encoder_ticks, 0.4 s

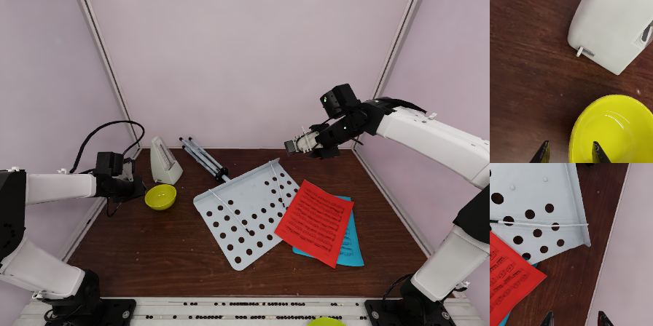R joints 30 95 96 -54 -2 -82, 376 -184 259, 52 32 -79, 76 26 60, 34. L joints 2 83 41 -8 4 -17, 367 401 78, 64 -5 -77, 21 -95 24, 34. Camera -169 19 649, 78 0 -63, 0 -100 1
2384,3125,3145,1437,2026,1120,34,2070,2991,2519,1956,2097,1853,34

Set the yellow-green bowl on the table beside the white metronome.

2384,3125,3145,1437,2026,1120,34,2084,2889,2611,1754,2120,1873,34
